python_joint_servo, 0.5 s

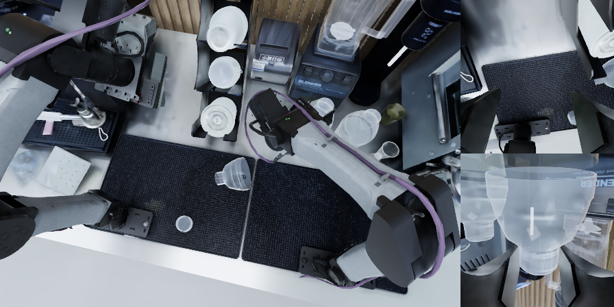R joints 43 103 73 -48 56 -105, 372 -183 180, 65 -53 -54, 62 78 -1, 43. L joints -15 78 90 -73 0 -7, 269 233 267, 48 -12 -87, -16 -99 5, 84. Camera 17 -15 740, 31 7 -95, 21 -98 0
right.servo_j([0.748, 1.794, 1.268, -0.835, 0.982, -1.837])
right.gripper.move(0.043)
left.servo_j([-0.262, 1.355, 1.571, -1.267, -0.002, -0.118])
left.gripper.move(0.084)

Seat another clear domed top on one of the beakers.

right.servo_j([0.752, 1.801, 1.255, -0.824, 0.982, -1.841])
right.gripper.move(0.067)
left.servo_j([-0.270, 1.039, 1.134, -0.969, 0.222, 0.101])
left.gripper.move(0.079)
